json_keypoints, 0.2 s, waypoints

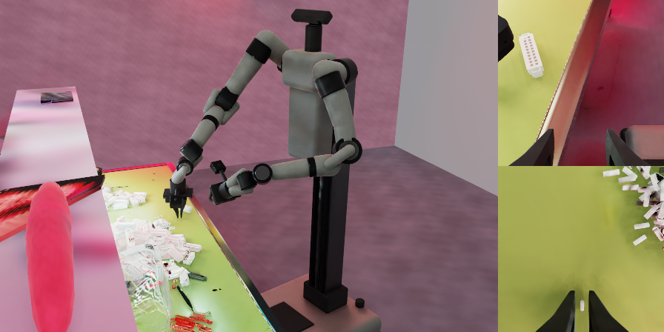R 538 -119 16, 0 0 -100, 83 -55 0, 8. L 433 -43 83, -1 -82 -57, -100 1 0, 32. Base. Camera 1344 1406 825, -55 -76 -34, -81 59 0
{"right": {"points": [537.9, -118.8, 135.8, 525.9, -110.9, 15.8, 549.6, -126.7, 15.8]}, "left": {"points": [434.0, 55.6, 150.9, 407.4, -42.8, 82.6, 459.3, -43.1, 82.5]}, "base": [0.0, 0.0, 0.000]}

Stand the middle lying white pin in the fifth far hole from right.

{"right": {"points": [537.7, -119.2, 134.3, 525.8, -111.3, 14.3, 549.0, -126.8, 14.2]}, "left": {"points": [433.8, 55.6, 150.4, 406.1, -42.7, 82.0, 459.0, -43.2, 81.8]}, "base": [0.0, 0.0, -0.001]}
